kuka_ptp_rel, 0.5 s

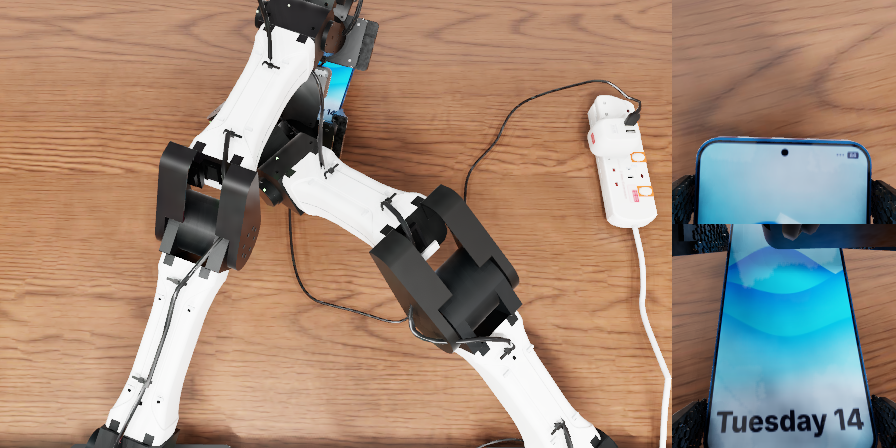R joints 44 142 107 -19 48 46, 497 63 53, 80 -26 -54, -30 -95 2, 76. L joints -20 157 148 -47 0 -3, 610 28 66, 53 -18 -83, -30 -95 1, 76. Camera 23 25 889, 34 0 -94, 1 -100 0

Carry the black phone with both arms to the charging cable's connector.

R: PTP_REL {A1 -0.56, A2 0.32, A3 -0.30, A4 0.14, A5 0.34, A6 0.81}
R: GRIP(71.0)
L: PTP_REL {A1 -0.62, A2 1.90, A3 2.10, A4 0.35, A5 0.32, A6 0.67}
L: GRIP(71.7)
